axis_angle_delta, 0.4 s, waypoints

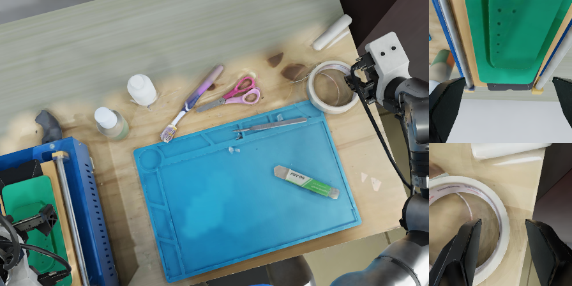R 349 -325 31, 64 14 -75, 20 -98 -1, 38. L 247 270 160, 41 2 -91, -5 100 -1, 79. Camera 165 8 760, 18 -5 -98, -29 -96 0

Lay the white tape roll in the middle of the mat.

right position: 0.8 0.0 -1.4; rotation: -0.99 0.05 0.16 0.5; gripper: 3.3
left position: 0.0 0.0 0.0; rotation: -0.62 -0.78 -0.10 0.1; gripper: 8.0
